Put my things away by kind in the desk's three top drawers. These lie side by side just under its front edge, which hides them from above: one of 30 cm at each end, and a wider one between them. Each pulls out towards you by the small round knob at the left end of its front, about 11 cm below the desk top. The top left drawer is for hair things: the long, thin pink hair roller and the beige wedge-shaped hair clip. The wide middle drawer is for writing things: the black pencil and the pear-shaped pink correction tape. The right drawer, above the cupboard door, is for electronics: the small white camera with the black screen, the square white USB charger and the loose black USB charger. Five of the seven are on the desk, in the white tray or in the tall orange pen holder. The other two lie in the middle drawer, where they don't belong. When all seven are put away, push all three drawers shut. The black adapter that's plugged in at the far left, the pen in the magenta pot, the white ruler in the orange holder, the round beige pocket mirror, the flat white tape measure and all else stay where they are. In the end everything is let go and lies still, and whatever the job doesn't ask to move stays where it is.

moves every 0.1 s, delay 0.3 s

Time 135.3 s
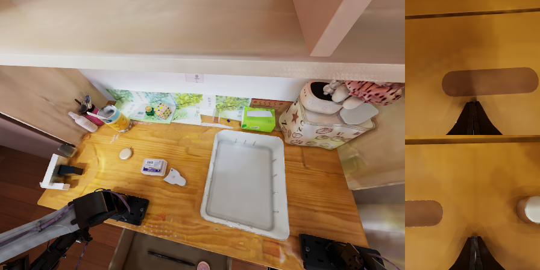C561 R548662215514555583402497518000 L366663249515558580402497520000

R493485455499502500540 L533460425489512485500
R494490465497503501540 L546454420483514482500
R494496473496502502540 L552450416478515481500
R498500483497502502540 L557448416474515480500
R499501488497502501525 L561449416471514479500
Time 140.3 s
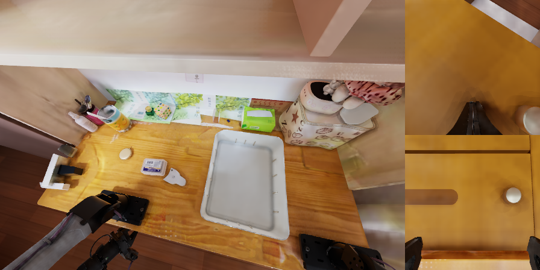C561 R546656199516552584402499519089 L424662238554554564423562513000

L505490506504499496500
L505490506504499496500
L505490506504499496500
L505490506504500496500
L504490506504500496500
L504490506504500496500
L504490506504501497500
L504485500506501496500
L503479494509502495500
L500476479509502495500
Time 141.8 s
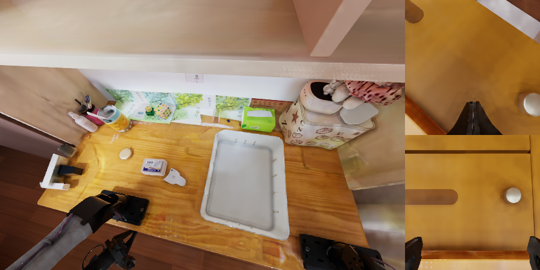C561 R546656199516552584402499519089 L423658231555550568425565514007

L499491485499503501540
L500493490499503501525
L502496496500503500509
L503499500
L503499500
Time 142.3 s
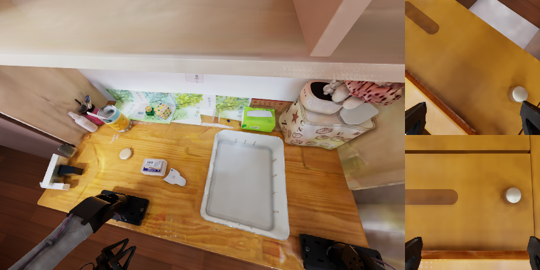C561 R546656199516552584402499519089 L421655222554550568425565513084

L503499499
L501501495498502501500
L501501493498502501500
L501501493498502501500
L501501493497502501500
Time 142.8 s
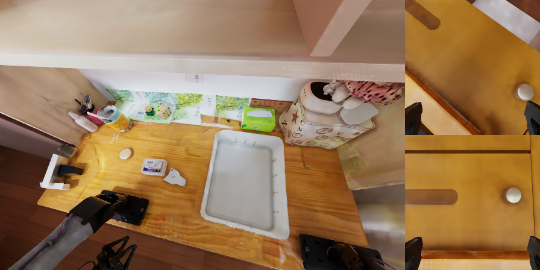C561 R546656199516552584402499519089 L422654224555548569425565514089

L500501493498503501500
L500501493498503501500
L500501493498503501500
L500501493497503501500
L500501493497503501500
L500501493497502501500
L500501493497502501500
L500501494497502501500
L500501494497502501500
L500501494497502501500
L500501494497502501500
L500501494497502501500
L499502494497502501500
L499501494
L499501495
L499500496
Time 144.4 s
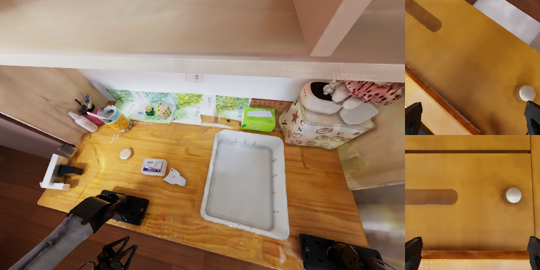C561 R546656199516552584402499519089 L423654223555548568425565515089

L499500496
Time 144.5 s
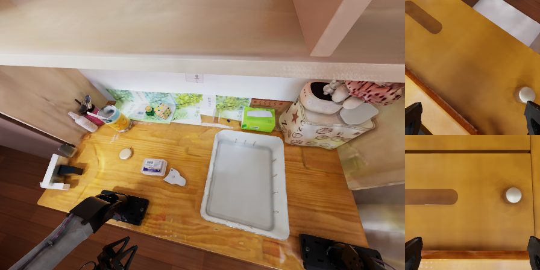C561 R546656199516552584402499519089 L423655223556548567425565516089

done
